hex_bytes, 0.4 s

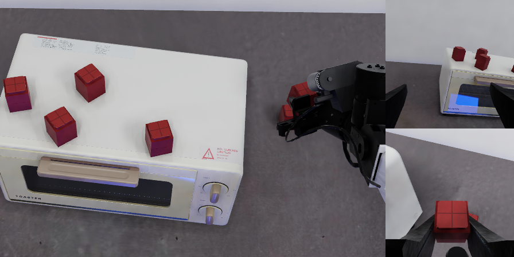R 239 747 565, -33 59 74, 92 2 39, 31. L -284 648 230, 18 4 98, 97 -20 -17, 93. Camera 921, 7 83 56, 100 -9 0

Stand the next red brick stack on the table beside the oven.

5F58E799560780A94DFFF800800800800800800022
